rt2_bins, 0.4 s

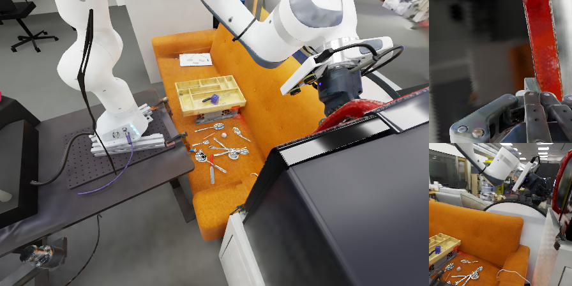R 402 -607 726, -36 -79 -50, 22 44 -87, 0. Camera 78 -663 1038, 27 52 -81, 89 -46 0

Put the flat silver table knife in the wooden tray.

0 129 168 123 128 126 127 255
